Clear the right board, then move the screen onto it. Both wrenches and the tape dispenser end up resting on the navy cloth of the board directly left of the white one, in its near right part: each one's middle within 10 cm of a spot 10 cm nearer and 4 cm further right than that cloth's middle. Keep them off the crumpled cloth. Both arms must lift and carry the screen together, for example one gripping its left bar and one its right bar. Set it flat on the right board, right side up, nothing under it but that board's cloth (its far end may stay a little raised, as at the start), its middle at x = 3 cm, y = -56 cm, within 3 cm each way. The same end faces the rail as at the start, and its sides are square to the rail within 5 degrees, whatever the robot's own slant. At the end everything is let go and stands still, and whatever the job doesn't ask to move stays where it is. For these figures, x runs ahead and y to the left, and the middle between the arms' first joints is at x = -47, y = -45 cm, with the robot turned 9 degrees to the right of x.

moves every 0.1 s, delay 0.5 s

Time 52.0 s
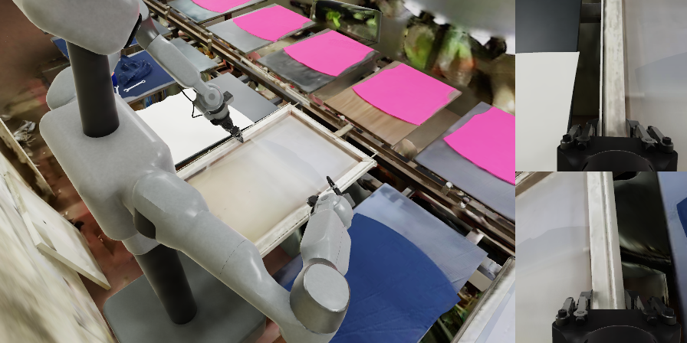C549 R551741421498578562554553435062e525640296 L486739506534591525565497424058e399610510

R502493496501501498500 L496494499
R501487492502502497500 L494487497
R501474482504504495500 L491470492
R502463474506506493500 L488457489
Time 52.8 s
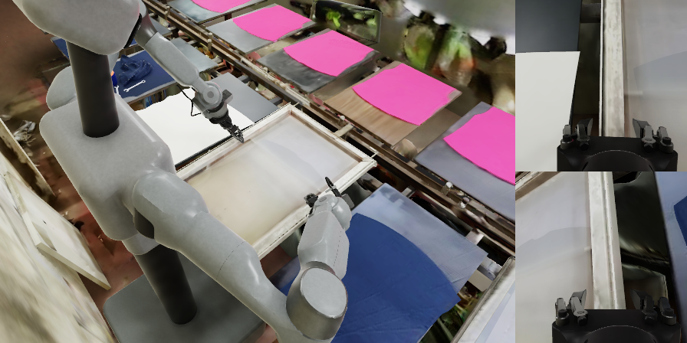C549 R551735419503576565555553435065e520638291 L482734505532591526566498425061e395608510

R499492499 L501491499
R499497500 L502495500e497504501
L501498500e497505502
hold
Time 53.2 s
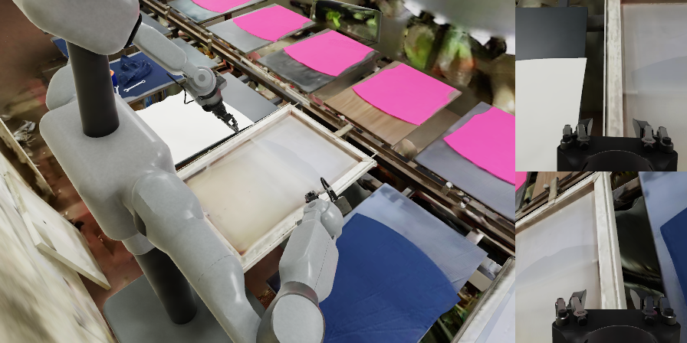C549 R552720413515570570554553435065e510634280 L480718503532591525566498425061e384604510

hold
hold
hold
hold
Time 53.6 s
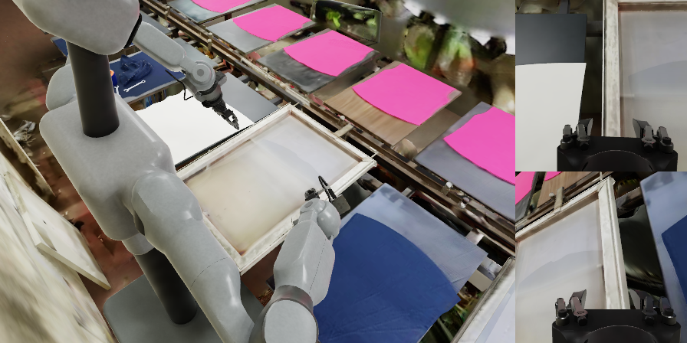C549 R552718413516569570554553435065e509634279 L480717503532591525566497425061e383603509

hold
hold
hold
hold
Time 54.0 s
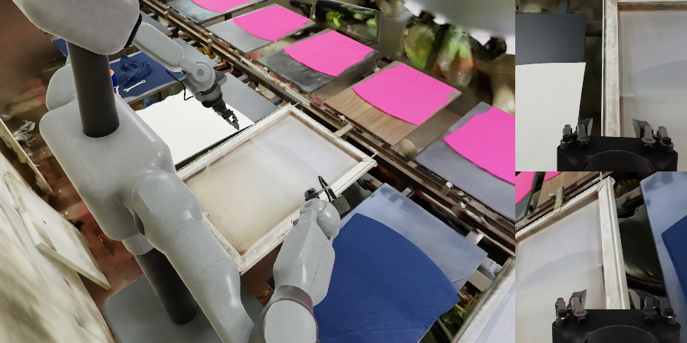C549 R551718412516569570554553435065e509634279 L480716503533591525566497425061e382604510

hold
hold
hold
hold
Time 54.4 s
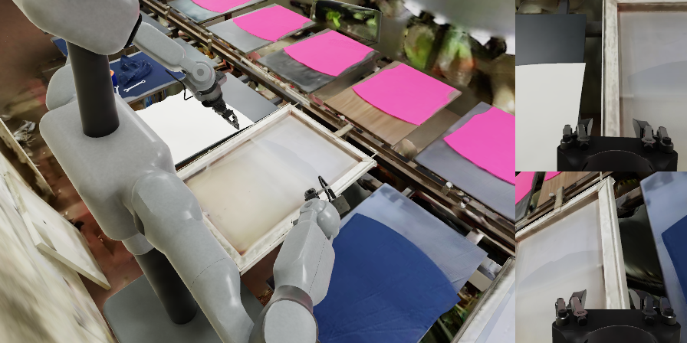C549 R551718412516569570554553435065e509634278 L480716503533591525566497425061e382604510

done
